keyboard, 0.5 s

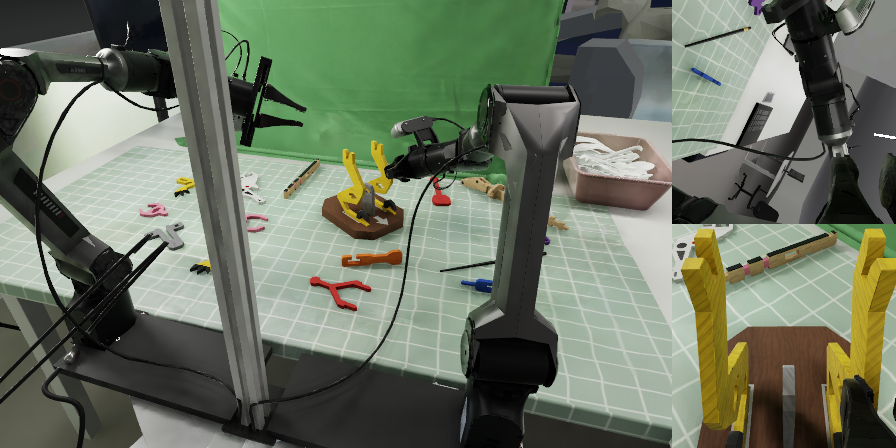R 125 402 854, -52 50 69, 79 -1 61, 20. L -66 235 713, 95 32 6, 28 -89 36, 19. Camera 531, 0 54 84, 100 0 0

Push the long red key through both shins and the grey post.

R> d4 r4 s5 x1
